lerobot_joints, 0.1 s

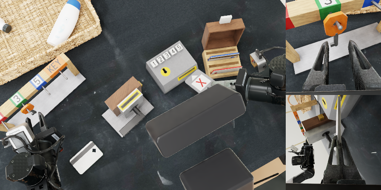R joints 25 62 -10 -42 13 81, 256 -181 107, 62 61 -49, -48 -20 -86, 4. L joints -6 82 -24 -62 3 3, 411 278 108, 92 -9 -39, -9 -100 2, 31. Camera 199 76 817, 18 -10 -98, -49 -87 0
{"right_j1.pos": 25.3, "right_j2.pos": 62.2, "right_j3.pos": -10.1, "right_j4.pos": -42.0, "right_j5.pos": 12.7, "right_j6.pos": 80.6, "right_grip.pos": 4, "left_j1.pos": -5.8, "left_j2.pos": 81.7, "left_j3.pos": -24.5, "left_j4.pos": -62.0, "left_j5.pos": 3.3, "left_j6.pos": 2.6, "left_grip.pos": 33}

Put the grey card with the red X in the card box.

{"right_j1.pos": 17.8, "right_j2.pos": 60.1, "right_j3.pos": -13.9, "right_j4.pos": -35.6, "right_j5.pos": 21.2, "right_j6.pos": 70.0, "right_grip.pos": 0, "left_j1.pos": -5.5, "left_j2.pos": 81.5, "left_j3.pos": -24.2, "left_j4.pos": -61.7, "left_j5.pos": 3.5, "left_j6.pos": 2.0, "left_grip.pos": 33}
